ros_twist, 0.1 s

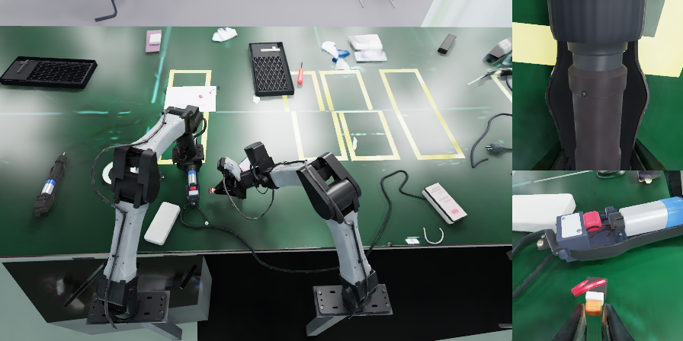R 347 74 41, -6 89 -45, 98 -3 -20, 13. L 444 172 24, -5 -1 -100, 13 -99 1, 36. Camera -170 -12 903, 57 -4 -82, -4 -100 2

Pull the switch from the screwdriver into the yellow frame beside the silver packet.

right_twist: {linear: {x: 0.000, y: 0.000, z: 0.000}, angular: {x: -0.03, y: 0.00, z: -0.01}}
right_gripper: {position: 0.000}
left_twist: {linear: {x: 0.000, y: 0.000, z: 0.000}, angular: {x: 0.00, y: 0.00, z: 0.00}}
left_gripper: {position: 0.020}
